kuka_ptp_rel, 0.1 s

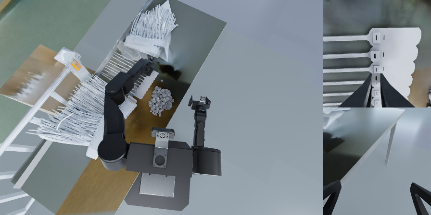R joints 4 6 0 -104 -6 -1 31, 446 -229 73, 93 1 -36, 1 -100 0, 99. L joints 67 -15 -86 37 78 -1 -66, 611 166 30, 8 -5 -100, -41 -91 1, 11. Camera -5 4 1212, 29 2 -96, 10 -99 1

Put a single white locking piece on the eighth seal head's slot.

L: PTP_REL {A1 -0.07, A2 0.44, A3 -0.07, A4 -1.01, A5 0.00, A6 -0.53, A7 0.28}
L: GRIP(10.2)
